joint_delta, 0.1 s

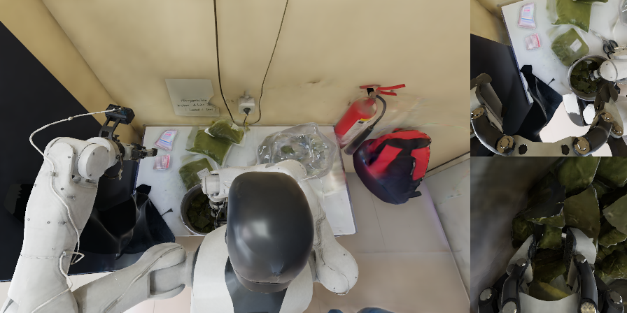R joints 27 -113 -45 -81 -72 -48 -27, 234 105 48, -28 -3 -96, -7 100 -1, 37. L joints 56 50 -87 -107 -55 -6 -68, 354 349 508, 53 -13 -84, -25 -97 0, 120. Camera 15 55 1183, 41 -2 -91, -2 -100 2

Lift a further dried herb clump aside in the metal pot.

R492497494503498503504501
